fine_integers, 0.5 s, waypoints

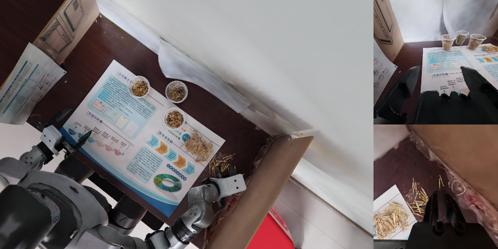R 300 -310 24, 49 -28 -82, -57 -82 -6, 9. L 165 142 76, 94 -14 -30, -15 -99 -1, 81. Camera 288 -172 1187, 5 5 -100, 61 -80 -1
29974,-31027,2354,27481,-8866,8746,919,16542,14245,7648,24655,-1983,18032,8140

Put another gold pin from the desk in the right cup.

30514,-31496,735,27475,-8813,8805,1020,16536,14252,7642,24661,-1982,18027,8140
